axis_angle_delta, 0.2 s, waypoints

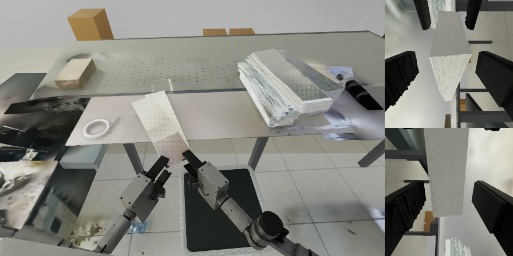R 475 78 21, 71 71 0, -1 1 100, 60. L 436 152 22, 93 -36 0, 0 0 -100, 71. Base. Head 8 46. Camera 125 8 550, 69 11 -72, 14 -99 -2

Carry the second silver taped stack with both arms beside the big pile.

right position: 0.3 0.2 -0.1; rotation: -0.98 -0.13 -0.13 0.3; gripper: 6.0
left position: 0.3 -0.1 0.0; gripper: 7.2
base: 0.0 0.0 0.0
head: 0.0 -0.1
